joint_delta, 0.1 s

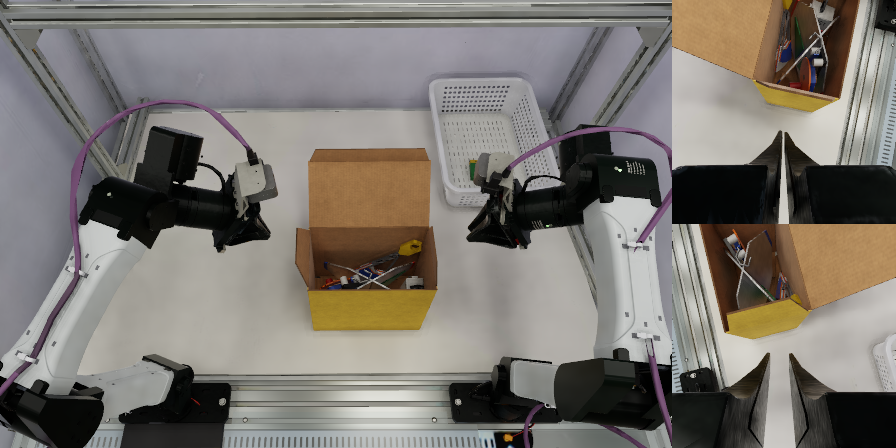R joints -6 72 84 -90 -53 -77, 213 -215 295, 20 79 -58, 97 -24 1, 15. L joints -21 67 78 -61 42 39, 212 120 296, 20 -79 -58, -97 -24 1, 0. Camera -167 1 954, 51 1 -86, 0 -100 -1

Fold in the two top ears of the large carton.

R504499499501498511497
